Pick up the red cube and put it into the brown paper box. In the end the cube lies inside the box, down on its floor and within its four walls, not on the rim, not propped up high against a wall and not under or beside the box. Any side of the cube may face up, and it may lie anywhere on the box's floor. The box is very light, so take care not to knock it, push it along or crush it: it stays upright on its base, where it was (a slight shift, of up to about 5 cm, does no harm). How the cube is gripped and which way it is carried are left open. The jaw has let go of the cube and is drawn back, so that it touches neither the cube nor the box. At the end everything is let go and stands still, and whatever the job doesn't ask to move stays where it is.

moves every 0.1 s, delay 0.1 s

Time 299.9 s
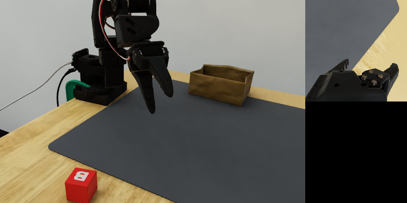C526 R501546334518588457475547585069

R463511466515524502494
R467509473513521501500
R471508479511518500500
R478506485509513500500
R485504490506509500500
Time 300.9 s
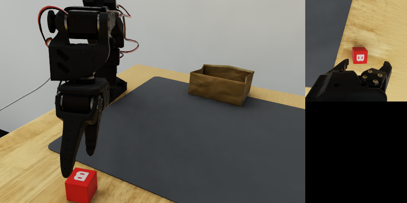C526 R481553318501599484515515598060

R498499500
R498500500
R498499499
hold
hold
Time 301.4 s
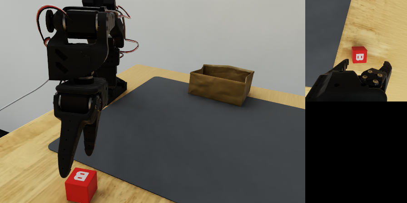C526 R481553318501599484515516598060

hold
hold
R500506500
R500512499
R500519497500501500500
R500523497501502500500
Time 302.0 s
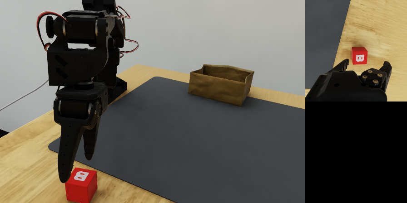C526 R481556317501599484516516597060

R500518499
R500511499
R500505499499500500460
R500502500500500500460
R499500499500500500460
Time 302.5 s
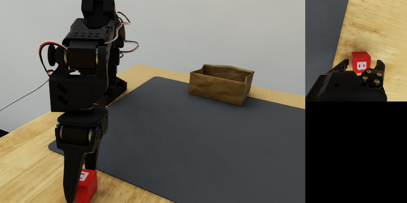C526 R481562317501599486517514598040

R500499499499500500470
R500499499499500500470
R500499499499500500470
hold
hold
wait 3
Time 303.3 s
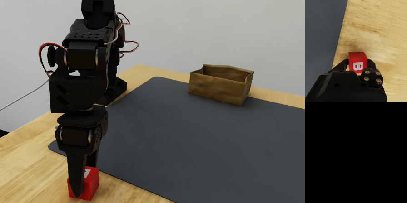C526 R481563317501599486517514597030

hold
R503494500500499500490
R506488501500498500490
R522481503499491500490
R537473504498485500490
R552474511498479500490
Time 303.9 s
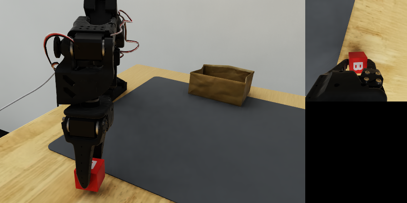C526 R485559319501599488511512599030

R556479516498477499490
R558481524498475499490
R556483528497475499490
R552485536498475499490
R549488540499475499490
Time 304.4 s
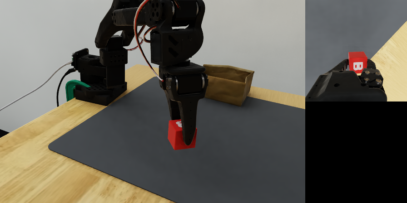C526 R514549330508599487470515594030

R545489545499474499490
R542489548498474498490
R536490552499474498490
R532492556499474499490
R526493559499473499490
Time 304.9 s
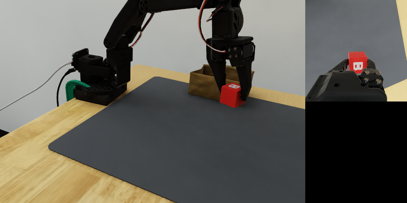C526 R536544355514599491430516570030

R520493561500473499490
R513495563500473500490
R508496564500473500490
R502498557500476501490
R497499550500478501490
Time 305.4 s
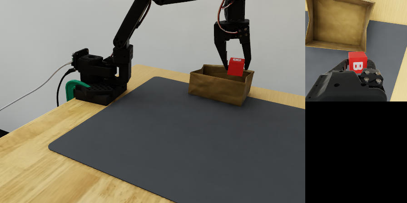C526 R544543387516599499406516529030

R496500535500485501490
R497499521500491500490
R499499510500496499490
R499498505
R500498502
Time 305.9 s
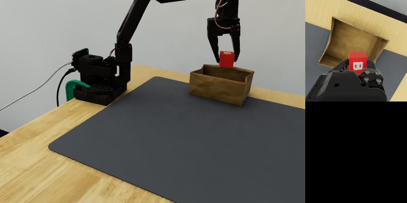C526 R542544400513599502401513511030

R501497502
R501498502
R501498502
R501498502
hold
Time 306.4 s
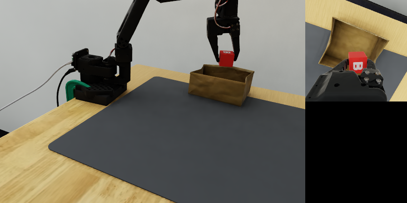C526 R542543400514599502402514511030

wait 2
R500508501500499502490
R500517501499500505490
R498529501499500508490
R498536501499499509490
R497532501499499509490
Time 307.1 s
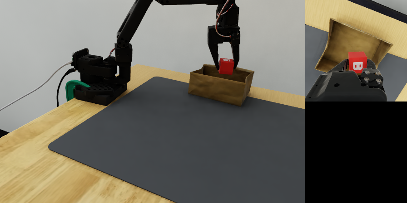C526 R543550401510599501401510510030

R498526500499500507490
R499517500499500505490
R499511500499500503490
R500505500
R499503500
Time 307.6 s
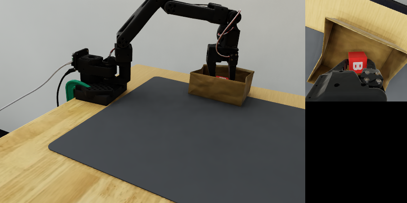C526 R542559401501600500400501510030

R499502500
hold
hold
R499502500
R499502499
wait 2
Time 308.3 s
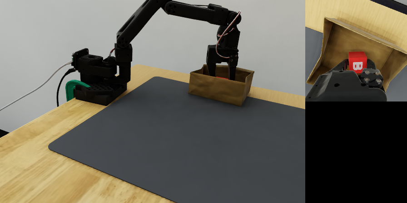C526 R542560401501600500400501510030

R500500500500500500515
R500500500500500500515
R500500500500500500513
hold
hold
hold
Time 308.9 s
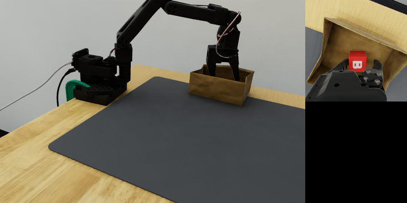C526 R542560401501600500400501510043

hold
R499497500500500499500
R499494500501500497500
R499480500501500493500
R500467500501500491500
R500462500501500491500
R498462500501500493500
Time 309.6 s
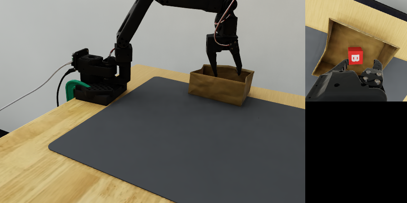C526 R542551401511599501401511510043

R499470500501500494500
R500479501501500495500
R500489500
R500495500
R499498500
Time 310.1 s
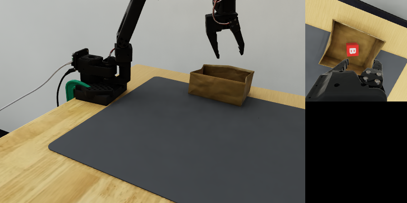C526 R542541401518598503402518510043

R499498500
R499498500
R499498500
hold
hold
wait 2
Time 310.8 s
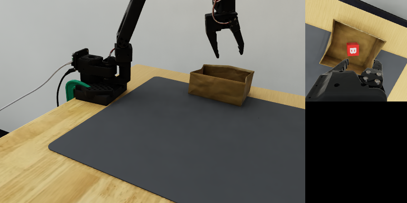C526 R542541401518598502402517510043

hold
hold
hold
hold
hold
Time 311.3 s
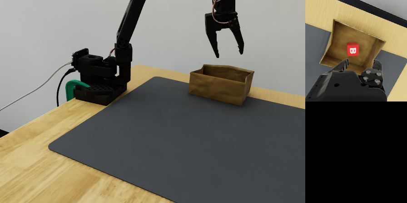C526 R542541401518598503402518510043

hold
hold
hold
hold
hold
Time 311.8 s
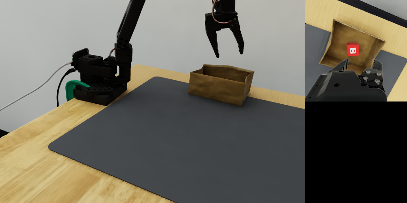C526 R542541401518598503402518510043

done
